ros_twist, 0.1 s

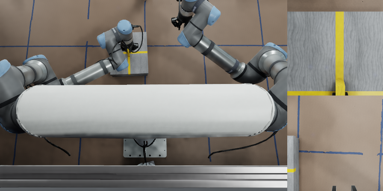R 568 -214 302, -1 0 -100, 3 -100 0, 27. L 523 101 91, 0 0 -100, 3 -100 0, 15. Camera -155 -6 1602, 25 1 -97, -1 -100 -1

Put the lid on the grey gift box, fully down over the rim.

right_twist: {linear: {x: 0.000, y: 0.000, z: 0.000}, angular: {x: 0.00, y: 0.00, z: 0.00}}
right_gripper: {position: 0.027}
left_twist: {linear: {x: 0.000, y: 0.000, z: -0.005}, angular: {x: 0.00, y: 0.00, z: 0.00}}
left_gripper: {position: 0.000}
